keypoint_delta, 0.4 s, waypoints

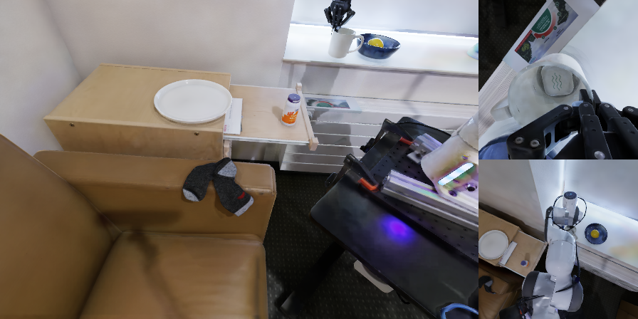R 422 314 1072, 8 100 -6, -63 10 77, 6. Camera 417, 4 72 69, 100 -5 0

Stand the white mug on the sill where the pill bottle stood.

R500508507490502504498500495
